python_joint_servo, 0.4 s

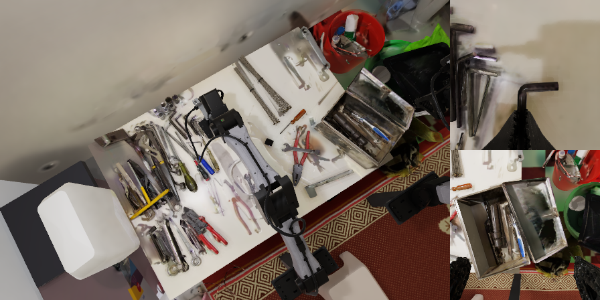R joints -13 78 98 -85 -6 -12, 274 -272 306, 44 1 -90, 0 -100 -1, 94. L joints -3 151 135 -53 -4 -7, 590 219 18, 36 7 -93, 8 -100 -4, 7. Camera 316 335 1032, 16 -10 -98, -53 -85 0
right.servo_j([-0.229, 1.353, 1.709, -1.481, -0.107, -0.206])
right.gripper.move(0.094)
left.servo_j([-0.047, 2.632, 2.350, -0.920, -0.078, -0.114])
left.gripper.move(0.007)

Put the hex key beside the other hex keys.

left.servo_j([-0.042, 2.618, 2.352, -0.843, -0.073, -0.121])
left.gripper.move(0.000)
